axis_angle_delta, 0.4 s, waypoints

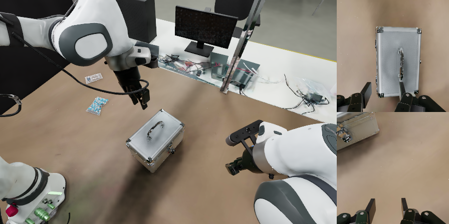R 400 -138 233, 15 19 -97, 80 -60 1, 46. L 422 265 319, -4 -20 -98, -21 -96 20, 50. Camera 134 -9 792, 52 27 -81, 46 -89 0

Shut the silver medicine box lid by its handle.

right position: 0.0 0.0 0.0
left position: 0.1 -0.5 -0.1; rotation: -0.80 0.59 -0.02 0.7; gripper: 5.0
